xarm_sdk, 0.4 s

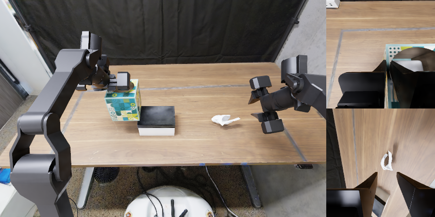R 420 -300 188, 53 12 -84, -83 -14 -54, 36. L 516 234 229, 58 0 -81, -1 -100 -1, 4. Camera 9 27 637, 69 0 -73, -2 -100 -2
right.set_servo_cartesian([420.1, -299.8, 187.8, -147.0, 1.3, -79.7])
right.set_gripper_position(356)
left.set_servo_cartesian([515.8, 234.5, 229.3, -179.6, -35.7, -0.7])
left.set_gripper_position(39)

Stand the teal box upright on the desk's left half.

right.set_servo_cartesian([420.1, -299.8, 187.9, -147.0, 1.3, -79.8])
right.set_gripper_position(360)
left.set_servo_cartesian([508.8, 323.4, 193.7, -179.0, -35.8, -1.2])
left.set_gripper_position(0)
